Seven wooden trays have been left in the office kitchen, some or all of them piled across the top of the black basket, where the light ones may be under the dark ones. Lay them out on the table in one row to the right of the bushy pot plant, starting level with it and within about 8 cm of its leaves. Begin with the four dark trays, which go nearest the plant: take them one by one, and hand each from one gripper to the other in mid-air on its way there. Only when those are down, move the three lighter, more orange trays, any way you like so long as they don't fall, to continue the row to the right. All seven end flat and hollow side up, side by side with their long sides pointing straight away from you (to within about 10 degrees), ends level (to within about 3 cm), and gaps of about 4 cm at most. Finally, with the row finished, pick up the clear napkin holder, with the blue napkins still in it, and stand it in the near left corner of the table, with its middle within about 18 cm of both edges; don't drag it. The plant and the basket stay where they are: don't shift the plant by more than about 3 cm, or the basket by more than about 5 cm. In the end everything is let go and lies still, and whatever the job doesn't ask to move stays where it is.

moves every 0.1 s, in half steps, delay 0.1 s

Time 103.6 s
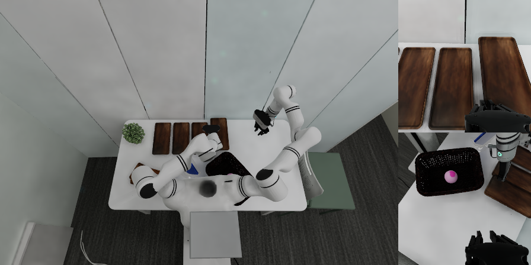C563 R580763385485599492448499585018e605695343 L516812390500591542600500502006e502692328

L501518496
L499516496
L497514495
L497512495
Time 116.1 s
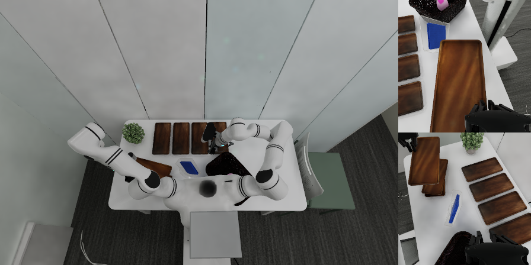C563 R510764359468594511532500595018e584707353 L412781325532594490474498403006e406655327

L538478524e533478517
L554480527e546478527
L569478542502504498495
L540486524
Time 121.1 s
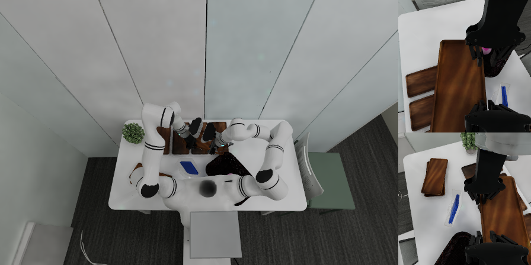C563 R510766360467594511532500595018e584708353 L491772366532594489468500405006e465651343

R500512502
R500514502
R502516502
R500510502
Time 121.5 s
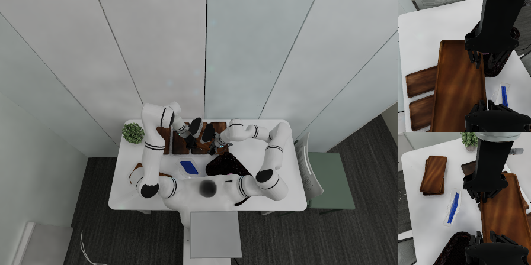C563 R510769360468594511532500595018e584710352 L491772366532594489468500405006e465651343

R500510502
R500512500
R502510500
R500506500500500500493
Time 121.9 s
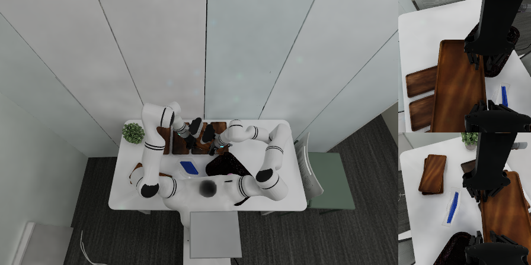C563 R510771360468594511532500595018e585711352 L491772366533594489468500405006e465651343

R500506500500500500493
R500504500500500500485
R500500500500500500488
hold
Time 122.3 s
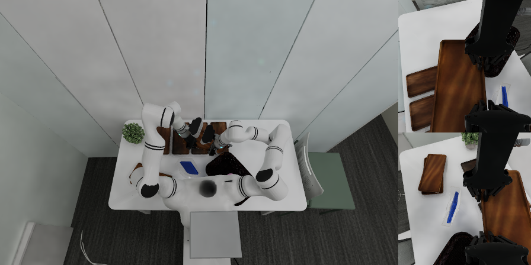C563 R510772360468594511532500595006e585712351 L491772366533594489468500405006e465651343

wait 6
L498500500500502500514
L498500502500502500513
L500500500500500500509
hold
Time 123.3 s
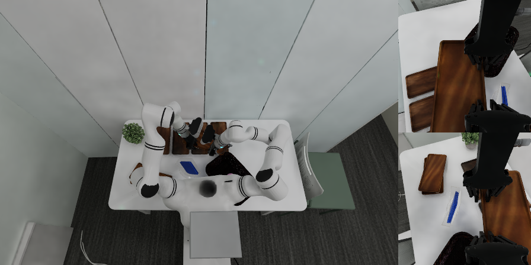C563 R510772360468594510532500595006e585712351 L491772366533594489468500405017e465651343

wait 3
L500486502
L500470502
R507506507500506500496 L474476489
R513510515500512500496 L452490476
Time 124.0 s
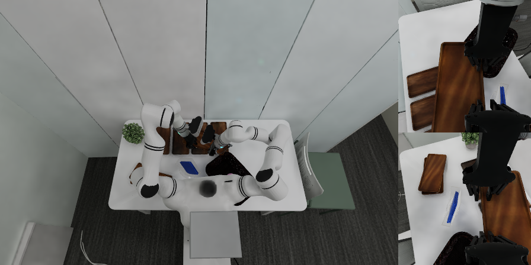C563 R510772360468594511533500594006e585712351 L490769365533594489468500405017e464650341

R519514516500516500496 L440510472498498500500
R521514516500518500496 L442522474
R523516519500518498496 L438528471498496498500
R516510511500510498496 L462516484
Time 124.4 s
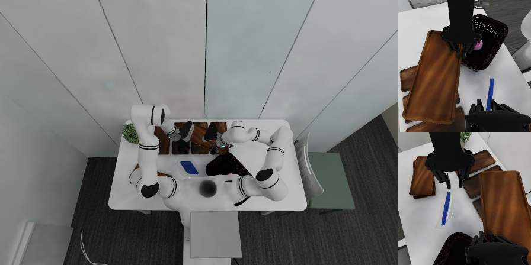C563 R514774364470594515544500590006e587714349 L478771359533594488467500406017e456648342

R518512514500514500496 L462518486
R524516521500520500496 L452526476
R528520522500522500496 L441532470498496498500
R518514514498516500496 L461520482
